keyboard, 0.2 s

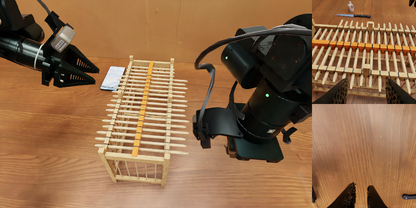R 165 327 164, 3 100 6, 9 -6 99, 14. L -153 278 333, 90 43 -2, -1 -2 -100, 39. Camera 523, 1 75 66, 100 -2 0

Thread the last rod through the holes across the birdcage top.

esc
